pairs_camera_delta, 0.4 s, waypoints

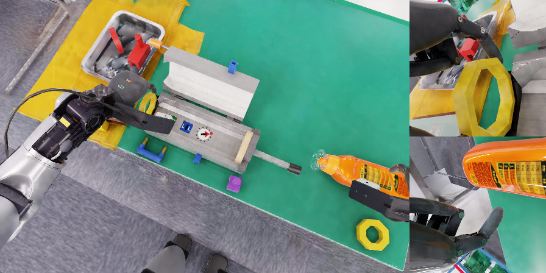R 442 127 614, 13 32 94, 37 -89 26, 92, tips 45 74 148, 59 160 151, 32 95 72, 10 104 72, -13 111 70. L -170 -87 745, 0 25 97, -41 89 -22, 73, tips 47 -105 136, 49 -163 153, 18 -97 70, -3 -104 71, -18 -108 68. Camera 759, 0 -28 -96

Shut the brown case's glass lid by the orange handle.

R: position x=+0 y=+0 z=+0 grip=+5 thumb thumb_x=+0 thumb_y=+1 thumb_z=+0 index index_x=+0 index_y=+0 index_z=+0 | L: position x=+2 y=+4 z=+6 rotation rx=-0.2 ry=+0.1 rz=+0.1 grip=-6 index index_x=+0 index_y=+1 index_z=+0 ring ring_x=+0 ring_y=+0 ring_z=+0
